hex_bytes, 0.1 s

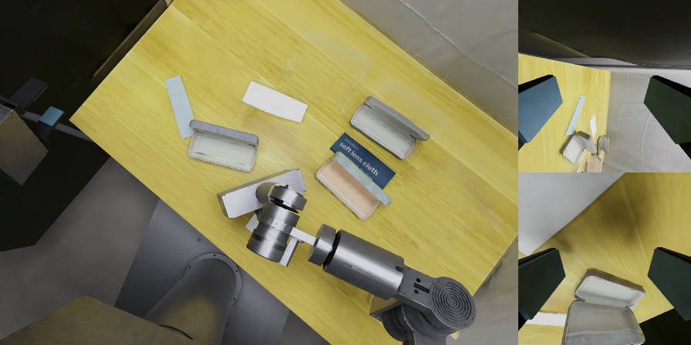R -22 755 24, -23 97 7, -92 -19 -33, 81. L -408 638 190, 37 36 86, 18 -93 32, 82. Camera 812, 0 100 8, 100 0 0

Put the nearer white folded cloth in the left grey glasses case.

8697CE81D80687D98F016800800800800800800000
